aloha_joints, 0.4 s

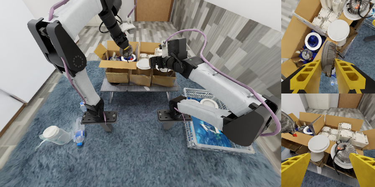R joints 26 38 37 -26 12 5, 255 -141 475, 87 21 -44, 24 -97 1, 94. L joints -23 93 107 -79 9 39, 317 70 532, 32 -31 -89, -87 -47 -15, 29. Camera -248 -3 799, 61 -3 -79, -3 -100 2
[-0.399, 1.618, 1.868, -1.386, 0.163, 0.678, 0.31, 0.458, 0.663, 0.644, -0.451, 0.201, 0.090, 0.99]

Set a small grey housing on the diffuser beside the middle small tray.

[-0.442, 1.557, 1.825, -1.305, 0.181, 0.495, 0.00, 0.453, 0.502, 0.361, 0.057, 0.057, -0.172, 1.00]
